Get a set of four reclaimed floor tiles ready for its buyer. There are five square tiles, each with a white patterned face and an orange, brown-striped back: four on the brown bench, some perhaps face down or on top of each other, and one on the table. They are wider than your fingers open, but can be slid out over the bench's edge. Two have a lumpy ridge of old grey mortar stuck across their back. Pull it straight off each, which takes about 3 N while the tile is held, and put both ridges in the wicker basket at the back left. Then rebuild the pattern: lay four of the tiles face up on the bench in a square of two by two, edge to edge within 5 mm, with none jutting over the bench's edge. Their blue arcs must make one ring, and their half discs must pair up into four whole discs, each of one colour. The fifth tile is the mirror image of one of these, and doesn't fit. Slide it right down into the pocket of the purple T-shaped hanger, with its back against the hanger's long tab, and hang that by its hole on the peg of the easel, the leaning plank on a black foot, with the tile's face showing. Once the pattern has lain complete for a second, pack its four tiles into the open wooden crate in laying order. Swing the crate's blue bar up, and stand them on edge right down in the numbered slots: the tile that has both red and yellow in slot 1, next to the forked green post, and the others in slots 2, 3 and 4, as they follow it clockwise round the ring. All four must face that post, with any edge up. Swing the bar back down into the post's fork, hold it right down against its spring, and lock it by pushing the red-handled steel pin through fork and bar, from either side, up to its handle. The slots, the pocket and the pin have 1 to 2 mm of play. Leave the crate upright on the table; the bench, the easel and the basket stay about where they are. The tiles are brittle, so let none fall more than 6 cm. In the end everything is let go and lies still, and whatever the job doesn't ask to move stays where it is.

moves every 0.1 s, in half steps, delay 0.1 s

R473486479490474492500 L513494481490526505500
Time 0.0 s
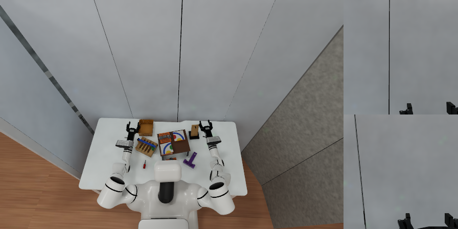C557 R561800435481495598598511519063e565765318 L429797430512486598599499488062e421761322

R445472457481448487500 L523486463479550512500
R439466436476436477500e606494427 L513490428473538519500e321404467
R448470433476436471500 L519502409474512521500
R457472440471446465500 L557526390472498514500
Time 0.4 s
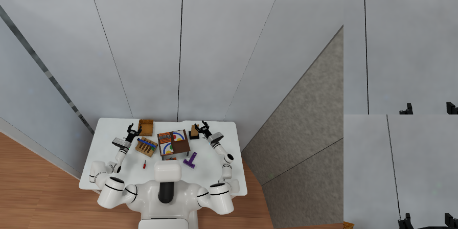C557 R548796426448510585585512551063e577765309 L437796420535501594594503465062e398750319

R450470442467452460500 L552536393472484510500
R445472442465462451500 L552534391465492512500e474506405
R454478447464474444500 L558528386456504513500e467482428
R455476450465482440500 L537510400453524514500
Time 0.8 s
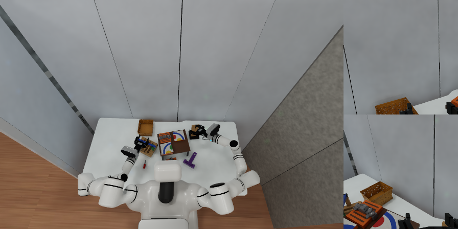C557 R535793413433547558570512571063e596746313 L451801399531525592594508466062e388745305

R458474455467490439500 L525500416451538514500
R451470450466500443500 L506488435457548522500
R439470440463510446500 L511482440458550520500
R430472425464530455500 L500484473477530513500
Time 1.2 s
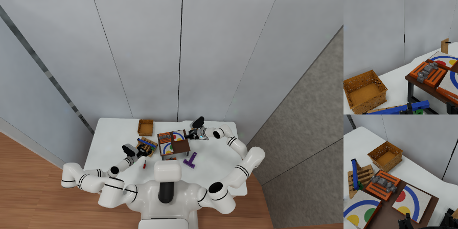C557 R526791400458584536575509566063e595716331 L458802380549557566580500440062e378724310

R419472413467546464500 L497486501496510505500
R415480399469556471500
R416482395471564474500
R446490434482536484500
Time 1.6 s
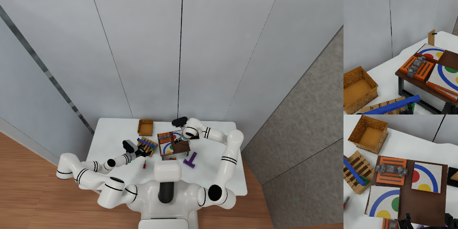C557 R512787383490597521596503527063e572701346 L458800378552563557574500433062e378711316

R476496477496504494500
hold
hold
hold
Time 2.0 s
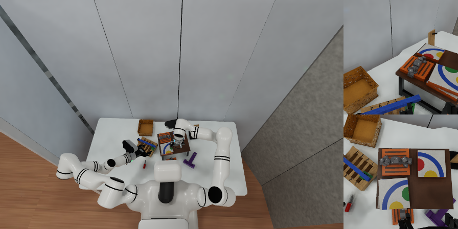C557 R507786377496598517598500519063e560699349 L458801378552563558574500433062e378711316

R484516518502498501478
R465534535504496501478
R460536531504496501485
R457536528504494501500
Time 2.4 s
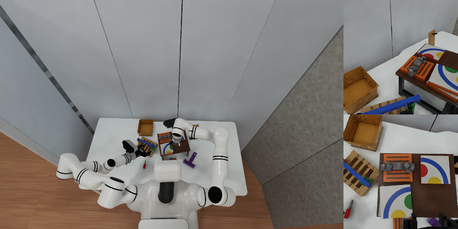C557 R504790382496598519598500520042e557702350 L458801378552563558574500433062e378711316

R455540536504494501500
R458536531504496501500
R459538529504496501500
R455540534504494501500
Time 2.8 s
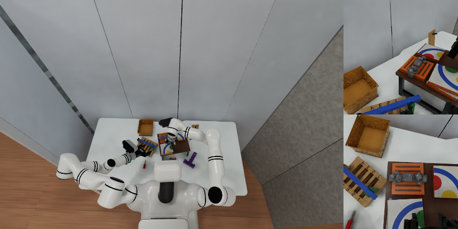C557 R497797389495597522597500523041e549708350 L458801378552563558574500433062e378711316

R458536531504494501500
R460540527
R462544527504496501500
R471534518
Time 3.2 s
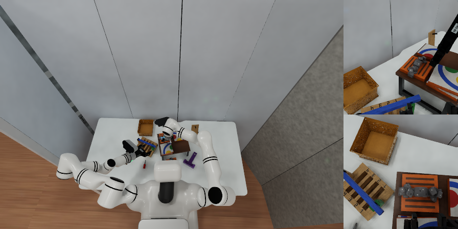C557 R489805396493597524597500526041e540714350 L458801378552563558574500433062e378711316

R482532503
R492534498
R501526484
R506510475500502500500
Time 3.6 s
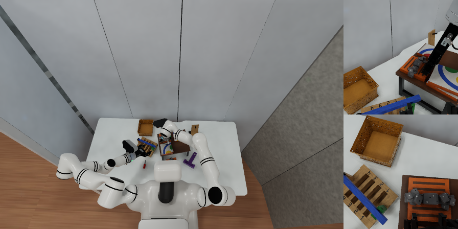C557 R487811397493597525596500527041e536718349 L458801378552563558574500433062e378711316

R504500482
R508498488501502498500
R508500488500506500500
R507500485500506500500
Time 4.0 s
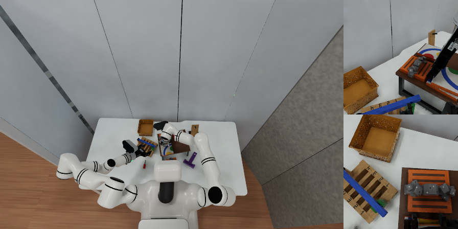C557 R487812393493597525597500524041e538718349 L458801378552563558574500433062e378711316

R509500486500506500500
R507500485500506500500
R506500487499506497500
R505500491
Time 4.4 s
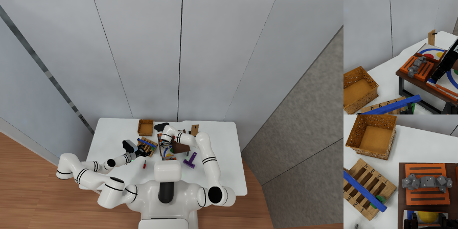C557 R489812390495597526598500519041e540717350 L458801378552563558574500433062e378711316

R502500494
R499500496
hold
hold
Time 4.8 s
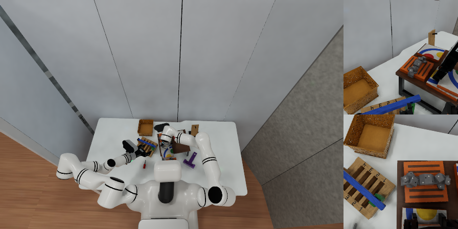C557 R489812389496597525598500519041e540717349 L458801378552563558574500433062e378712315

hold
R498486506 L507504492530524516468
R496470511 L515506486560548530468
R494452523513500504500 L528522465569544535478
R495442530523498506500 L534532452572534536495
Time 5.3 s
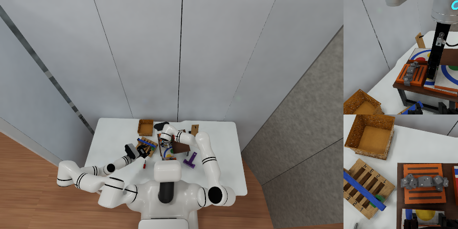C557 R489808391496596526598500518041e540715350 L460801378556553563556532423033e377721307

R493448546545492510500 L553526446576528531500
R492458563563492514500 L555522448581524530500
R496482532538490506500 L559520448581520530500
R496494507511492499500 L559514454582518531500e584606441
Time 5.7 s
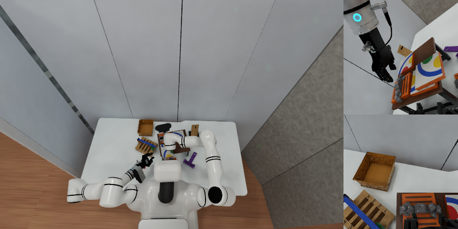C557 R488799400488583554598500520041e546711350 L467807368559530575525581448030e385743293

R497498501 L550508464579504534500e605602429
L537506470577492535500
L526498483543492516500
Re504510499 L518492495513496500500
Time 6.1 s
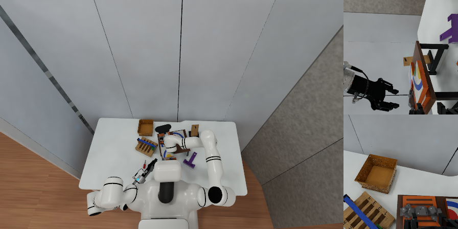C557 R488799400488582556597500522041e547711351 L474810361558503582499600497030e402760283

Re504510499 L504492501
hold
hold
hold
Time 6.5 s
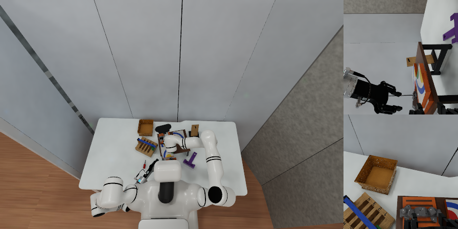C557 R488799400488582556597500522041e547712351 L476809361557500582500600500030e406763283

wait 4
R493512527 L520508511
R486526554 L538514519
R489524547 L539512517
R491526541 L530506518
R487528546 L523506520
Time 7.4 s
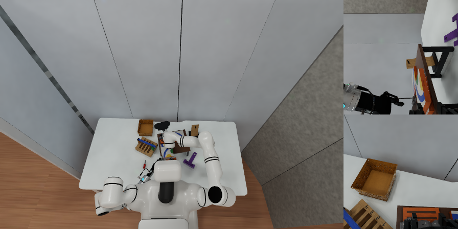C557 R485803409487582556597499523041e544716350 L481811364556500583500600500030e410765284

R490526545 L522504518e521510500
R489526532 L516504516e518508497
R490522524 L513504511
R491518520 L511504510
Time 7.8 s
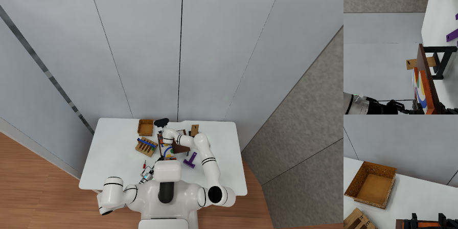C557 R484808417488582556597499523041e539720349 L485812368556500583500600500030e413767285

R491514516 L510502509
R492510510 L508502509
R494510504 L503502505500502500470
R497512501 L502502501500502500470
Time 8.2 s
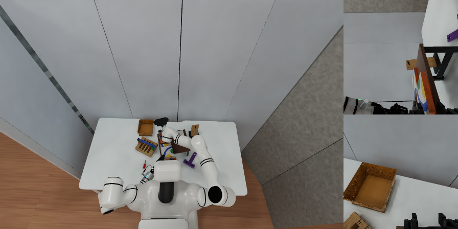C557 R483810420488582556597499522041e536723348 L486812369556500583500600500024e414767286

R498516499 L500500500500500500482
R501516498 L500502500500500500490
R502514501 L501502498500500500490
R502506501 L501500498500500500490
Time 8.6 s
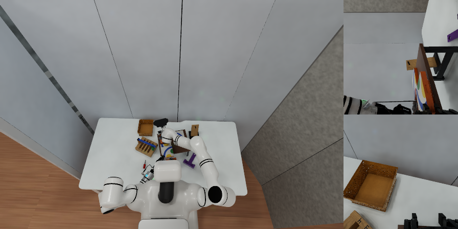C557 R483813419487582556597500523041e535725347 L486812369556500583500600500011e415767286

L502500501
L502500501
L500502500
hold
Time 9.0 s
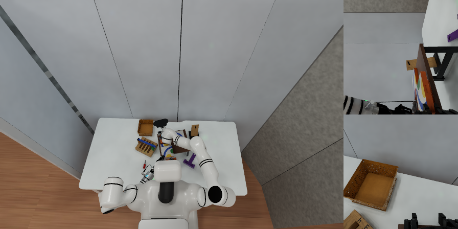C557 R482814419487582556597500523041e535725347 L486812369556500583500600500011e414767286

hold
L494476492
L488454484
R505500491 L478450478479514474490
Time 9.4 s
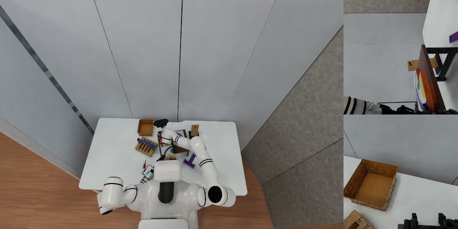C557 R483814419487582556597500523041e535725347 L486808369557499582501600500011e411766286

R506500481500502500500 L471460478457530450490
R514500469500512500500 L472468495450538442490
R523500461500522500500 L482474505447542437490
R524502457499522497500 L488474511446542434490e489478593
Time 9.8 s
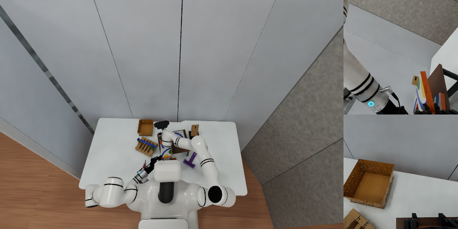C557 R485814415491582557599501515041e537724348 L483801365572500569535586464011e398758294

R521500456499522497500 L492470512442540433490e516496575
R509480478501512498500e500500500 L496476507432536436490
R497464497e503490503 L502478507425534440490
R505446525506488500489 L502482513417528450490
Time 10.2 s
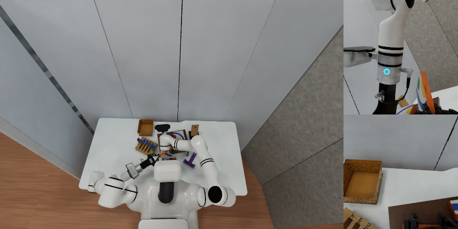C557 R488811409498582557600500503041e538723348 L480798366586491551551532420011e399755310

R517432544515476499489 L501488515411526458490
R548434566533452496493 L498494518405522463490e488476525
R574446577547430492500 L496496524404516465490e489480520
R604456536552424488500e716526457 L498500520405506463490
